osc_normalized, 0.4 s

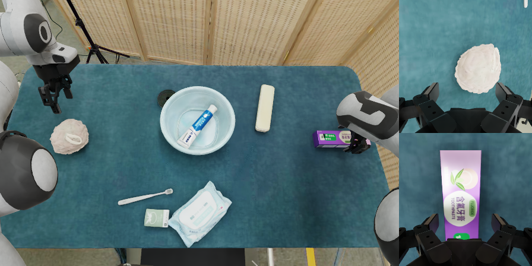R 562 -507 47, -2 2 -100, -100 -4 2, 80. L 598 467 126, -48 -2 -87, -87 -3 49, 85. Camera 241 3 856, 36 1 -93, 5 -100 1

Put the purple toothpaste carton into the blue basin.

[-0.002, -0.002, -0.059, 0.000, 0.000, 0.000, -0.88, -0.001, -0.001, 0.003, 0.000, 0.000, 0.000, -1.00]
